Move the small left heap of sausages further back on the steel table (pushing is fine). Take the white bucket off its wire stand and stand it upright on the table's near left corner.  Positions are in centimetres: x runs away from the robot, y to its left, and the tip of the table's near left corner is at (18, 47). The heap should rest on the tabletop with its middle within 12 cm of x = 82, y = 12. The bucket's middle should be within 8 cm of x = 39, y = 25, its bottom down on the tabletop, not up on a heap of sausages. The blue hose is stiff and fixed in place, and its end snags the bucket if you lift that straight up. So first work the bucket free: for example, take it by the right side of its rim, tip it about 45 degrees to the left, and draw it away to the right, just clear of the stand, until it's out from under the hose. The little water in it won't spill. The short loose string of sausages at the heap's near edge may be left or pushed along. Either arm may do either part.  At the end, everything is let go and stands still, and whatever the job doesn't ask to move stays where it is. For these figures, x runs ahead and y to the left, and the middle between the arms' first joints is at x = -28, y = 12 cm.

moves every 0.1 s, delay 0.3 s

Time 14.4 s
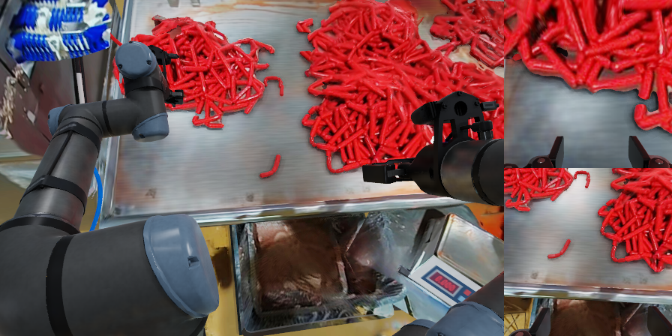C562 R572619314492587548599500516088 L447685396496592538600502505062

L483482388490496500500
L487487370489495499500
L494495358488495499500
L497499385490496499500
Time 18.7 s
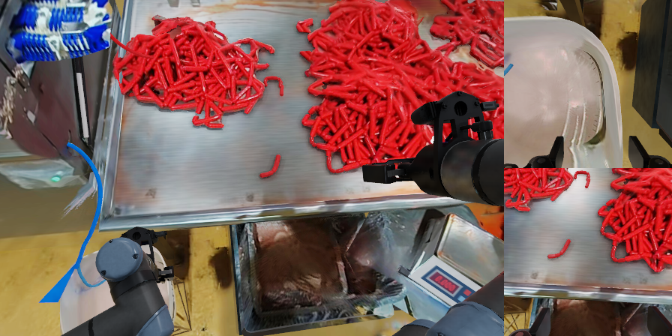C562 R572619314492587548599500516088 L450724276496600499599504516062

L515550487500502503500
L514541487
L511532488
L509523490
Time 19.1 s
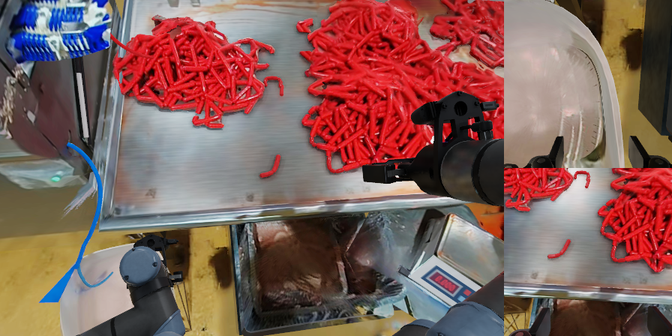C562 R572619314492587548599500516088 L453740275493600499599507514062

L505514493
L503508496
L502504498
L501502499
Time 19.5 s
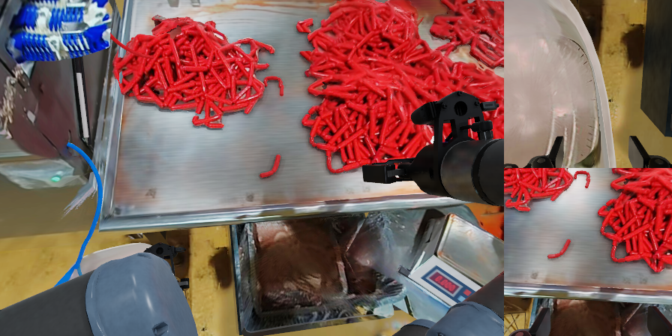C562 R572619314492587548599500516088 L456748272492600499599508513062

hold
hold
hold
L500500501500501501460
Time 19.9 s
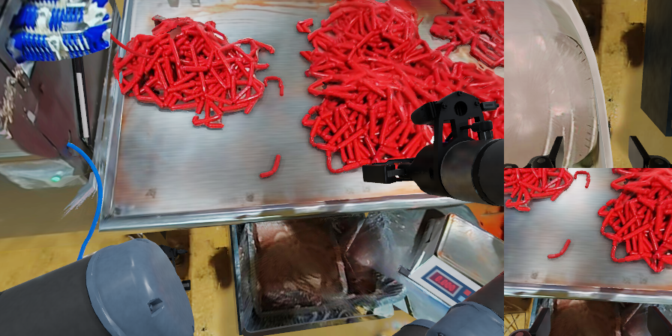C562 R572619314492587548599500516088 L456750271492600499599508513062

L500500501500501501460
L500500501500501501460
hold
L500500501500500500460
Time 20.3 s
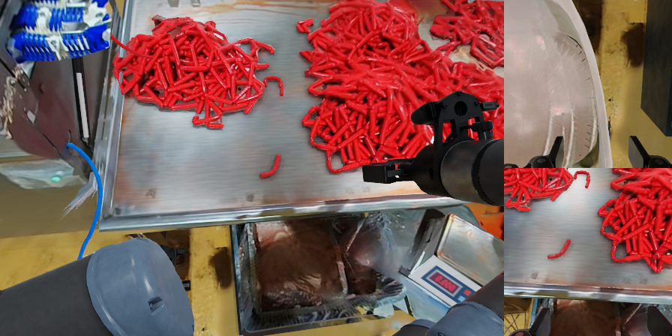C562 R572619314492587548599500516088 L456750271492600499599508513062

L500500501500500500467
L500500501500500500479
L500500500500500500479
L499500500500499500491
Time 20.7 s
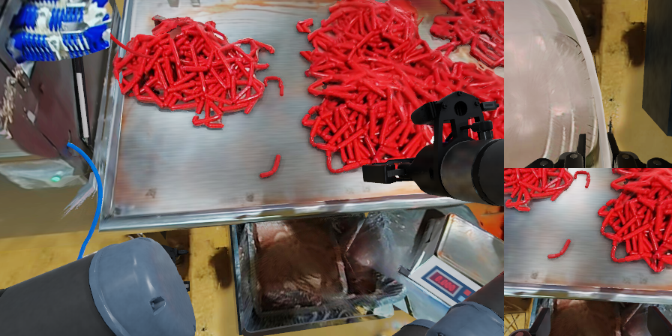C562 R572619314492587548599500516088 L456750271491600499599509512022

hold
hold
hold
hold
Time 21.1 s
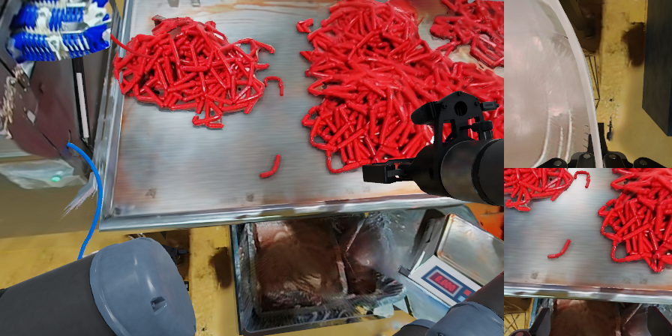C562 R572619314492587548599500516088 L457750271491600499599509512004

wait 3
L499497500500500499496
L499495500500500498496
L498490499500501496496
L498487499500501494496
L498483499501501492496
L497480499501500491496
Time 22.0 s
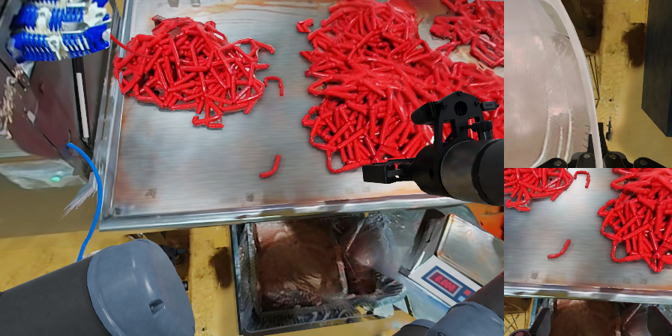C562 R572619314492587548599500516088 L456749271492600499599508513004

L497478499501500490496
L497478499501500490496
L497478499501500490496
L496478500502500490496
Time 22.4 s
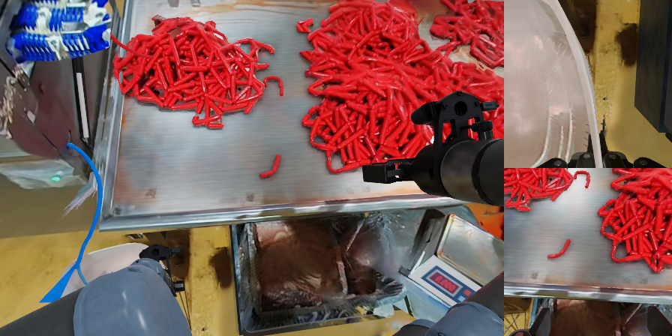C562 R572619314492587548599500516088 L455745271498600499599502513004

L496478500502500490496
L496479500502500490496
L496479501502500489496
L496480501502500489496
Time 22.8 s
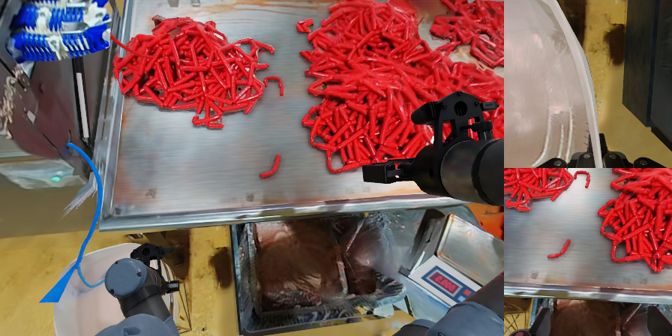C562 R572619314492587548599500516088 L454740271506600500599494513004

L496480501502500489496
L496481500502500490496
L497485500501500492496
L498490501501501495496
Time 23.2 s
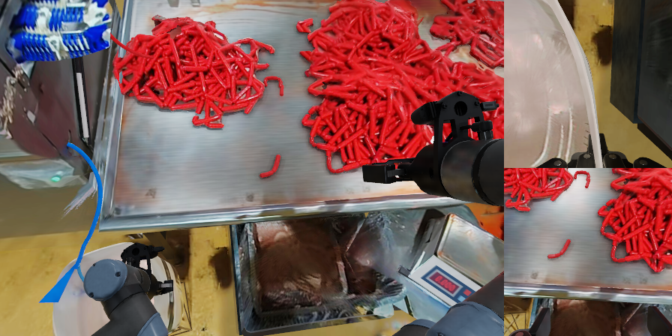C562 R572619314492587548599500516088 L453736270515599502598485514004

L499494501501501497496
L499496501
L499498501
L500498501
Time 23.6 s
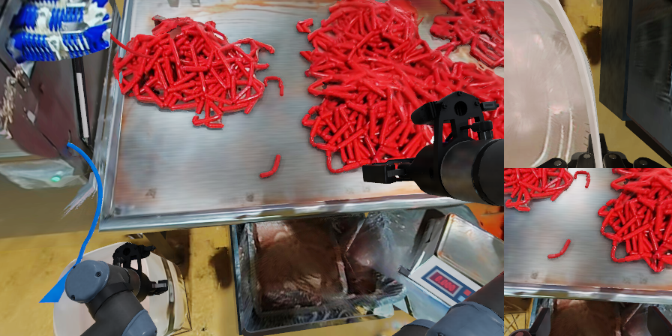C562 R572619314492587548599500516088 L452732270521598502597478514004

L500499502
hold
hold
hold
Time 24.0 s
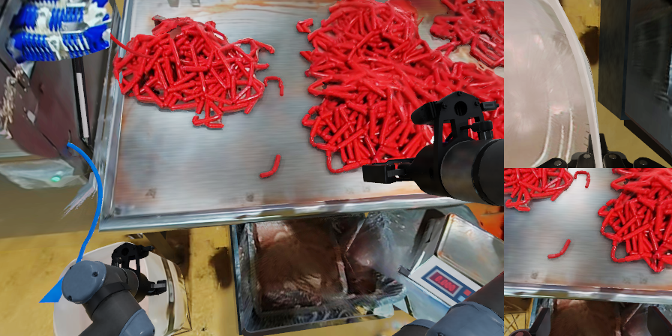C562 R572619314492587548599500516088 L452731270522597503597477513004

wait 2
L499498501500500499496
L497493501500500496496
L495487500499500492496
L492478499500500487496
L491469498500500484496
L490461498502500481496
L491456498503499481496
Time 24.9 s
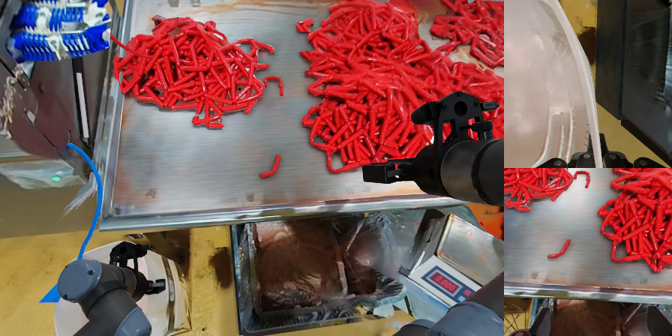C562 R572619314492587548599500516088 L452730271525597503596474513004

L492457498504499483496
L494464498503498486496
L496475498502499491496
L498485499501499494496
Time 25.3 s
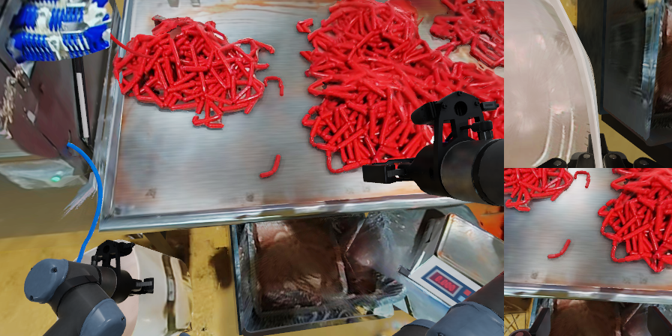C562 R572619314492587548599500516088 L450722270539592504591461512005

L499492499501499497496
L499496500
L499498499
L500499500
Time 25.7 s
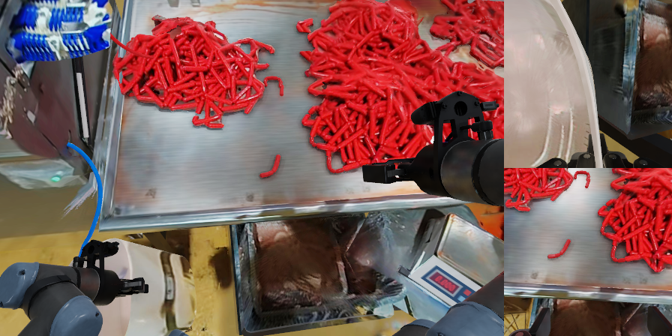C562 R572619314492587548599500516088 L449715270547588506587452512004

L500499499501500492496
L501498500502500485496
L502498500503500478496
L502498500503500473496
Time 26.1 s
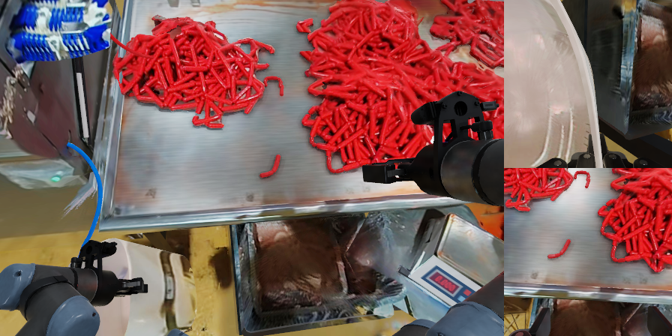C562 R572619314492587548599500516088 L448715270548587507587451512004

L502498500504500471496
L502498500504500469496
L502498499503500476496
L502498499502499483496
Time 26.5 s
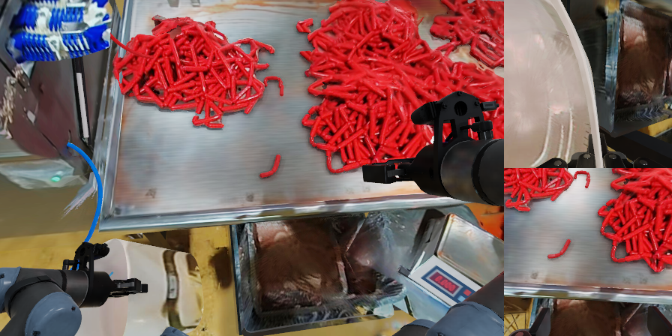C562 R572619314492587548599500516088 L449714270561579508578439511004

L503498499501499490495
L502499499500499495496
L507499500
L513500500
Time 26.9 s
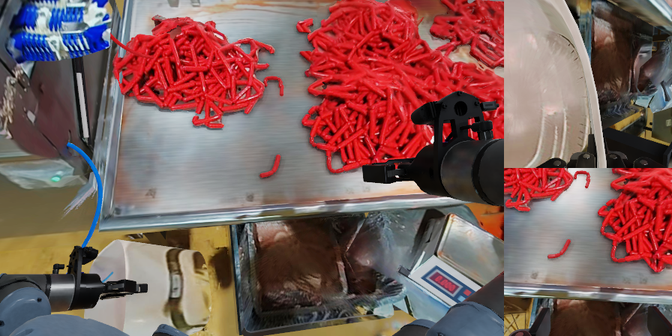C562 R572619314492587548599500516088 L449714270575565510564424508005

L519500501
L524501501
L525502502
L526502502
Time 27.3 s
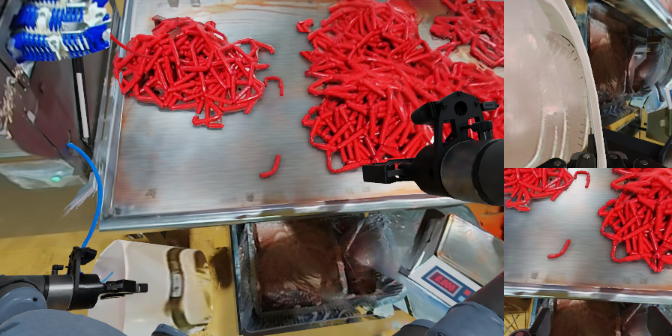C562 R572619314492587548599500516088 L449714271577563511562422509005

L527502502
L527502502
L527502502
L527502502
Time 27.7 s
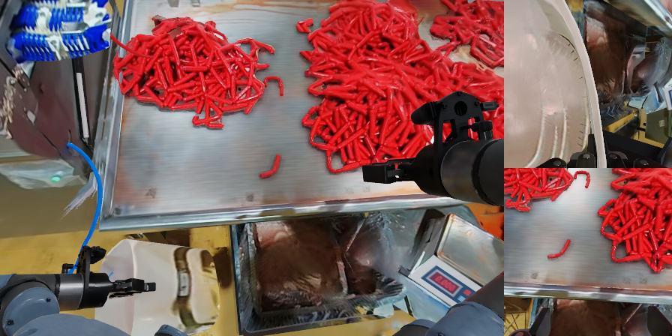C562 R572619314492587548599500516088 L455714271577563511562422509005

L527502502
L527502501
L527501501
L527501501
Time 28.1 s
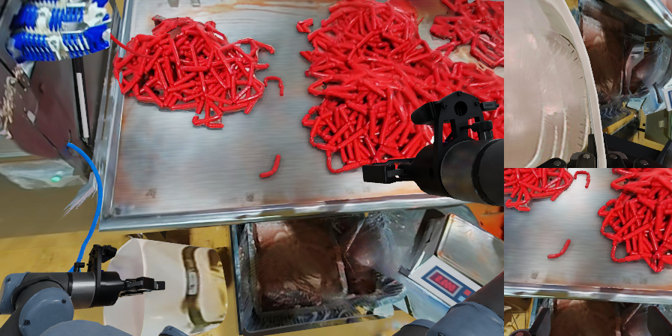C562 R572619314492587548599500516088 L460715272577563511562422509005

L527500501
L527498500
L522498500
L521495498500500500495
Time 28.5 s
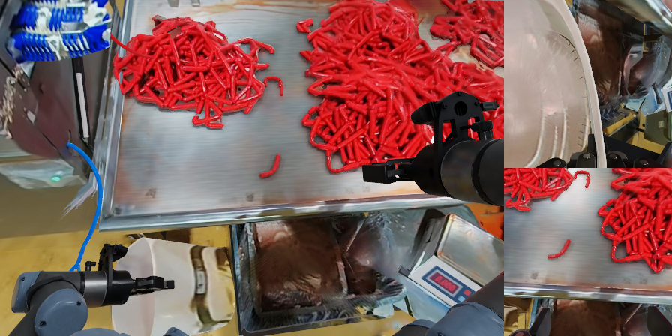C562 R572619314492587548599500516088 L466716273577563511562422509005

L520492497499500501495
L517492497
L518490496499500501495
L520489495499500501495
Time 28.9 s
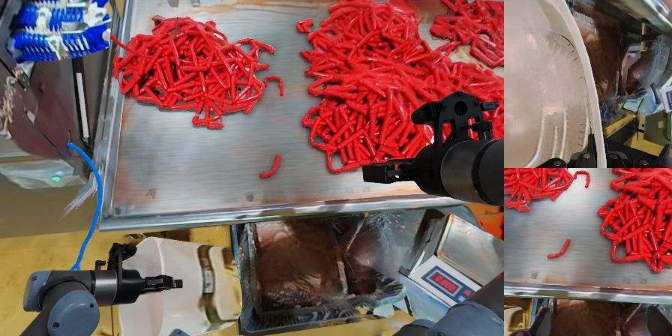C562 R572619314492587548599500516088 L471715273577563511562422508005

L517490496
L518489495499500501495
L519488495499500502495
L517489495
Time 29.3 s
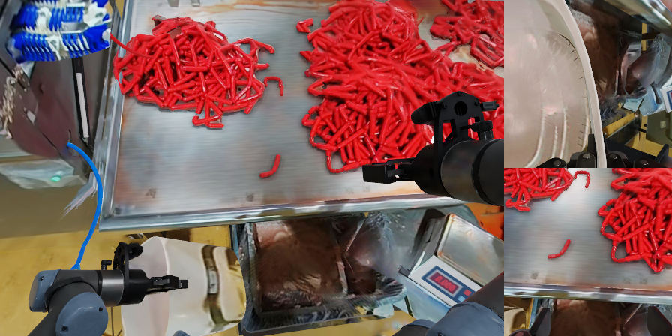C562 R572619314492587548599500516088 L475713273576564511564424509005

L518488495
L519488495499499502495
L517489496
L518489495
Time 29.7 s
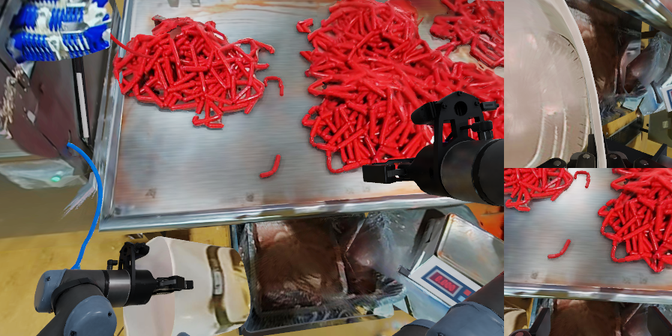C562 R572619314492587548599500516088 L479710272574566510565425509005

L519488495499500502495
L517490495
L518489495
L518488495500500502495
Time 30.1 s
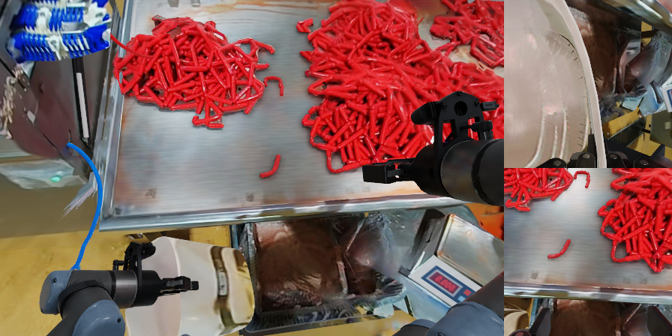C562 R572619314492587548599500516088 L482708272573567510567426509005

L516490496
L517489496
L518489496499499501495
L514491496
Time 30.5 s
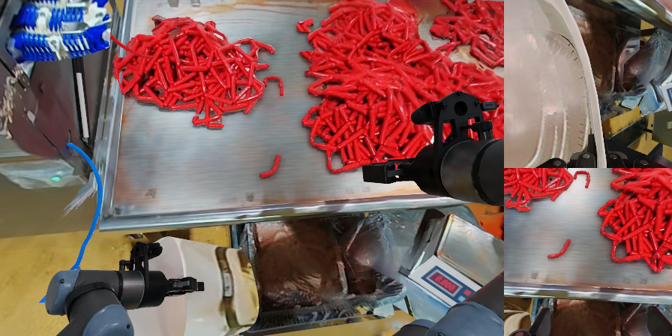C562 R572619314492587548599500516088 L486705271572569510568427509005

L511494497
L507496497
L504498498
L503499498
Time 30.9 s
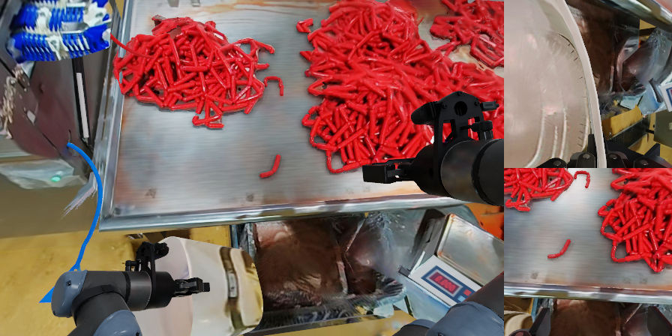C562 R572619314492587548599500516088 L489702270571570510569429509005

L502500499
L502500499
L502500499
L502500499
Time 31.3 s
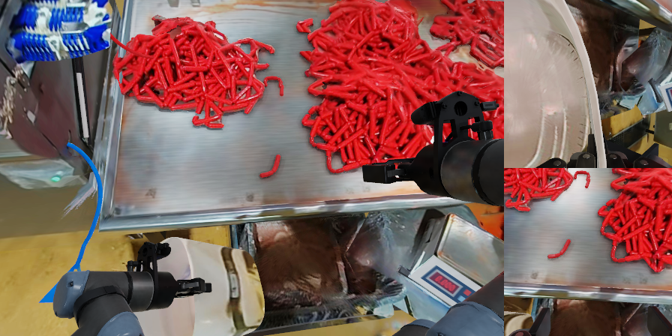C562 R572619314492587548599500516088 L490702270571570510569429510005

L502500499
L502500499
L502500499
L502500499
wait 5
L501493503500501501495
L506474512
L518445522500502503495
L535410530500503503495
L557378529500505503495
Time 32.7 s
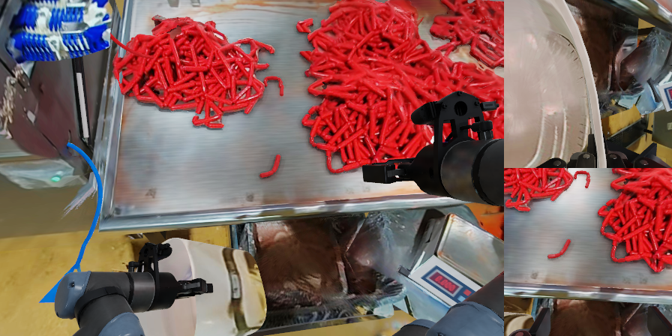C562 R572619314492587548599500516088 L491701270571570510569428510005

L552395522501504502495
L568380510501505500495
L553411503501503500495
L563399492501504498496
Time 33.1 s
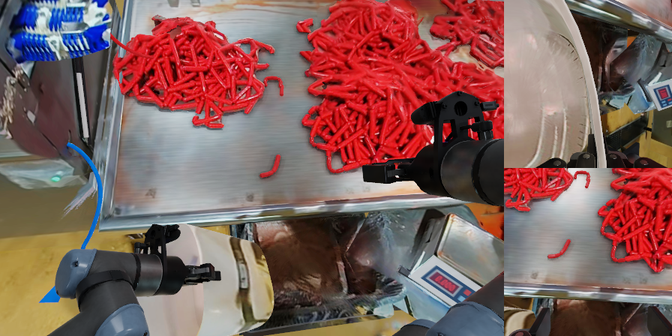C562 R572619314492587548599500516088 L498684276570571508571430509005

L565399483501504498496
L558410480501504498496
L544433483501503498496
L527457488
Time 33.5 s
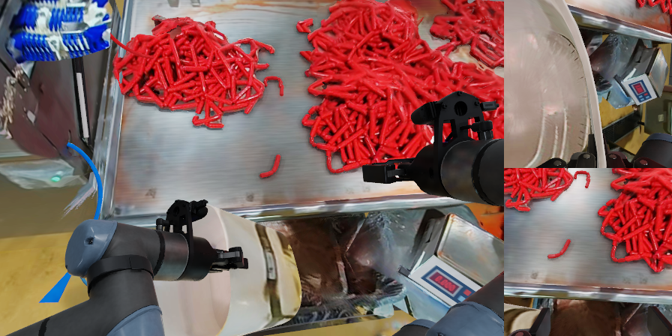C562 R572619314492587548599500516088 L512659277570571505571430506005

L515476493
L507487497
L503493499
L501495501
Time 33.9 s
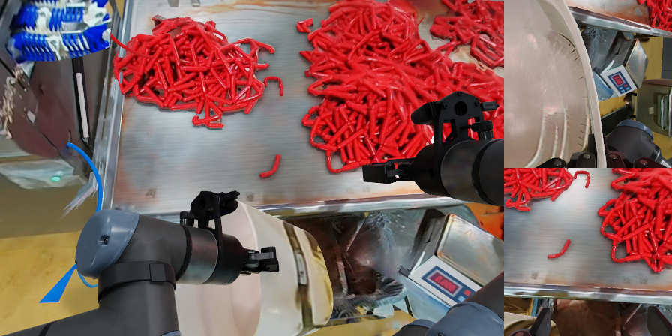C562 R572619314492587548599500516088 L524642273571570503570429504005

L500496501
L500497501
L500497501
L500497502
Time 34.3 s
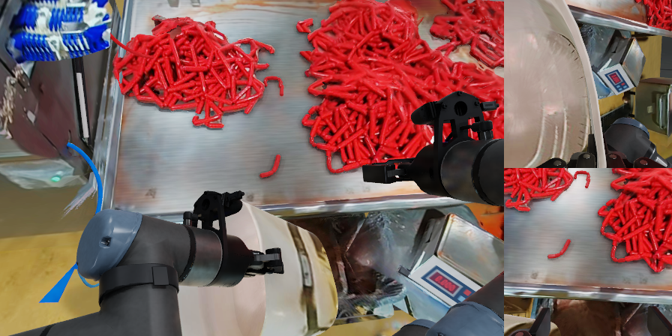C562 R572619314492587548599500516088 L525640273571570503570429504005

L500497502
L500497502
L500497502
L500498502
L500498502
L500498501
hold
L498496505
L493489517
L485478536
L474467559500498500496
L462457583
L449453605500497501496
L457463587
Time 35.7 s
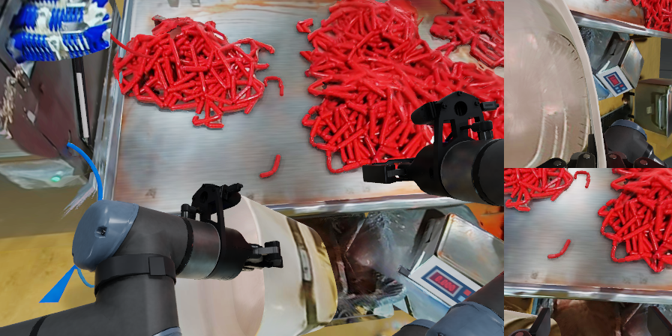C562 R572619314492587548599500516088 L524637276571570504570428504005

L447465600500497501496
L437470611500497500496
L448478590
L436482604
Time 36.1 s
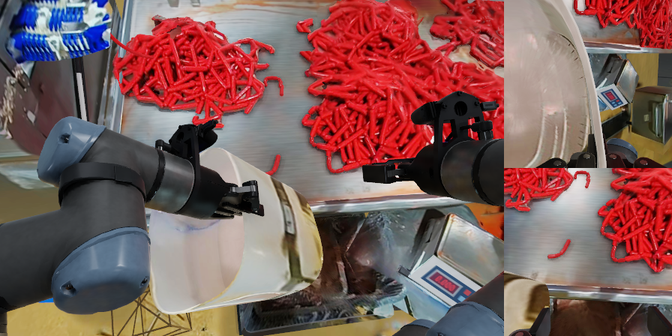C562 R572619314492587548599500516088 L514627297571570505570429505005

L427491611500497500496
L439495589
L430502597
L426510596500497500496
